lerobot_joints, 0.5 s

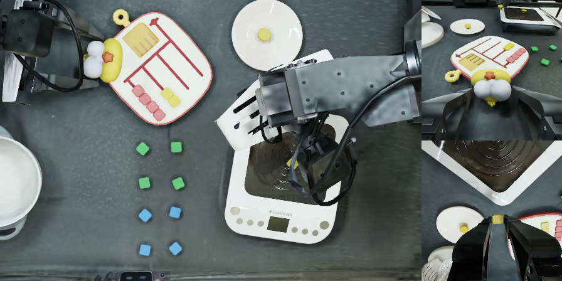R joints 12 0 31 -1 58 -109, -62 -157 78, 1 0 -100, -54 84 0, 12. L joints 5 19 58 16 -50 -7, -10 58 17, -14 -87 -47, -99 14 5, 54. Camera -114 -1 884, 0 -11 -99, 0 -99 11
{"right_j1.pos": 12.0, "right_j2.pos": 0.0, "right_j3.pos": 30.9, "right_j4.pos": -0.7, "right_j5.pos": 58.0, "right_j6.pos": -109.3, "right_grip.pos": 20, "left_j1.pos": 5.2, "left_j2.pos": 19.4, "left_j3.pos": 57.6, "left_j4.pos": 15.8, "left_j5.pos": -49.5, "left_j6.pos": -6.8, "left_grip.pos": 86}

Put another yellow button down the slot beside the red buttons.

{"right_j1.pos": 3.5, "right_j2.pos": 8.2, "right_j3.pos": 19.3, "right_j4.pos": -0.6, "right_j5.pos": 60.1, "right_j6.pos": -123.5, "right_grip.pos": 0, "left_j1.pos": 5.2, "left_j2.pos": 19.4, "left_j3.pos": 57.6, "left_j4.pos": 15.8, "left_j5.pos": -49.5, "left_j6.pos": -6.8, "left_grip.pos": 23}
